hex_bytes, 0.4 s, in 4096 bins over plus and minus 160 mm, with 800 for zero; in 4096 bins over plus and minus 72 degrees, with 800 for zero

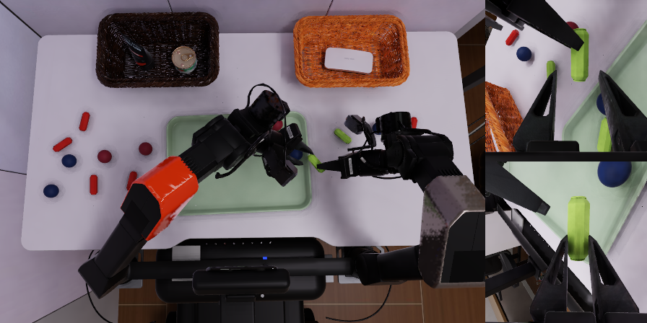R 193 768 105, -77 63 3, 62 75 24, 17. L 147 750 124, 82 53 -21, -55 64 -54, 36. Camera 874, 0 99 15, 100 0 0

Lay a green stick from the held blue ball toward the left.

800800800800800800FFF8048189038028018009D9
